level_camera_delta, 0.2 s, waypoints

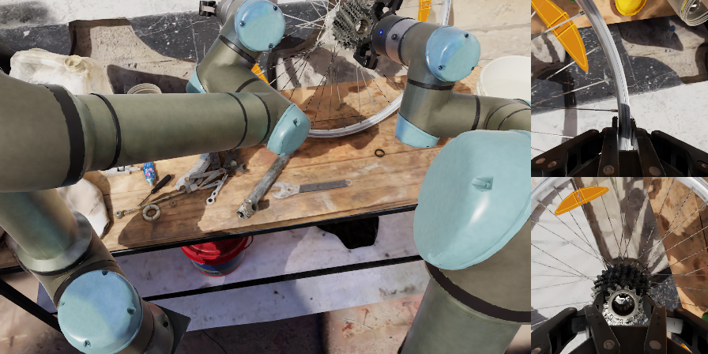R 204 536 768, -26 44 86, -30 81 -50, 61. L -88 516 807, -27 45 85, -96 -24 -17, 18. Camera 844, 0 82 57, 100 0 0

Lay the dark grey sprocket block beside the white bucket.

R516492468496507503460 L500500500500500500482
